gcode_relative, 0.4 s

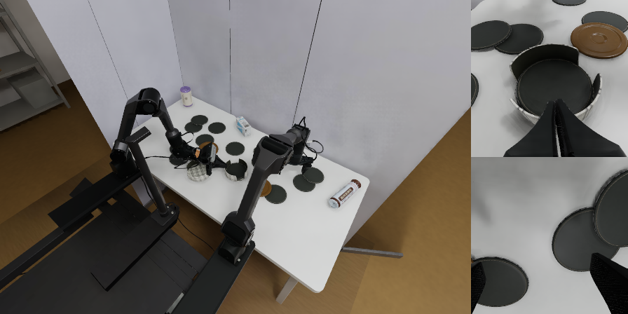R 416 -310 72, -4 -3 -100, 58 -82 1, 99. L 279 -31 48, 49 -71 -50, -82 -57 0, 0. Camera -265 -489 890, 54 39 -74, 59 -81 0

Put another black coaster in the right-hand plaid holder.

T1 G91 G1 X20.3 Y-32.2 Z-5.5 A0.2 B-1.0 C-9.9 S99.8
